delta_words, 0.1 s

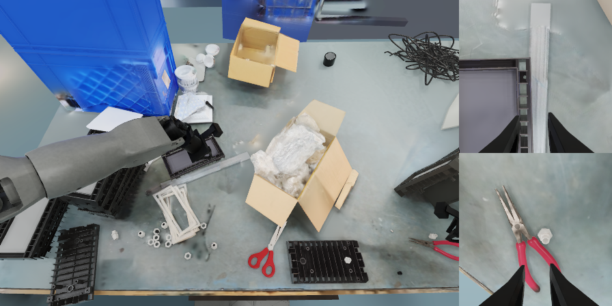R 692 740 161, -1 100 0, 59 0 80, 23. L -83 701 440, 40 90 20, 44 0 -90, 25. Base. Head 0 58. Camera 819, 0 85 53, 100 0 0

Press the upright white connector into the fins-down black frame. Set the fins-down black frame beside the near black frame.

R right 2 down 4 tipaway 0 open 1 L left 1 down 3 away 4 tipaway 0 open 1 B500500500
